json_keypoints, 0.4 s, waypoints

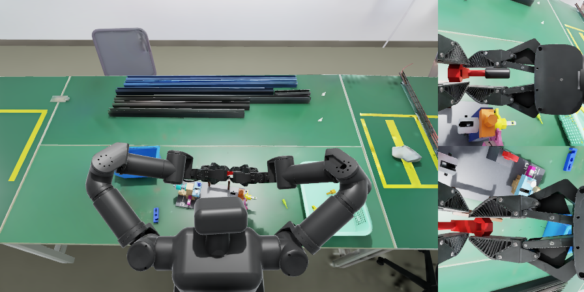R 422 -62 225, 40 57 -72, 88 0 48, 30. L 410 -35 246, 37 -62 -70, -88 1 -47, 26. Camera -161 -12 1384, 54 1 -84, 1 -100 -1
{"right": {"points": [373.8, -130.7, 311.0, 399.6, -61.9, 212.9, 443.5, -62.1, 237.1]}, "left": {"points": [366.3, 39.1, 329.5, 390.1, -34.7, 235.1, 430.4, -35.0, 256.6]}}

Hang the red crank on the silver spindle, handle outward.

{"right": {"points": [378.5, -124.2, 302.8, 403.5, -55.2, 204.5, 448.4, -55.3, 229.2]}, "left": {"points": [366.3, 39.2, 329.3, 401.3, -34.7, 240.9, 419.0, -34.8, 250.3]}}
